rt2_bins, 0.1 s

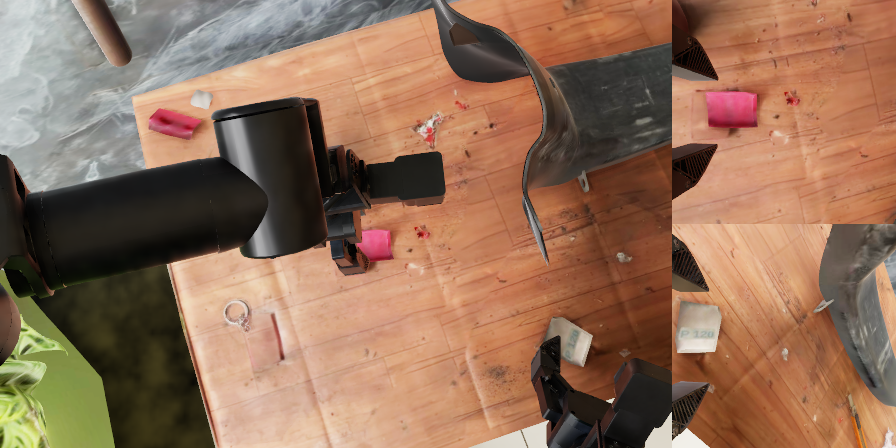R 301 -311 70, 65 -27 -71, -39 -92 -1, 78. L 453 -35 70, 2 -22 -97, -100 -6 -1, 58. Camera 208 -6 944, 29 0 -96, -1 -100 0

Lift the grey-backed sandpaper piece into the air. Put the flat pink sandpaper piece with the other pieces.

0 128 127 123 127 133 123 66 130 125 125 129 129 125 107
